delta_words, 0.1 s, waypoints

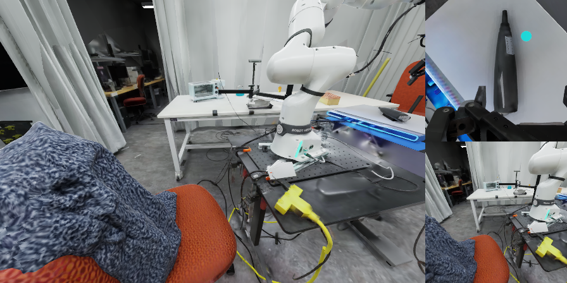R 911 126 661, 8 92 38, 90 10 -42, 88. Camera 390, -2 48 88, 100 5 0

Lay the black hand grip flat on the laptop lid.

R left 10 up 3 away 3 tipaway 1 ccw 1 tipleft 1 close 1
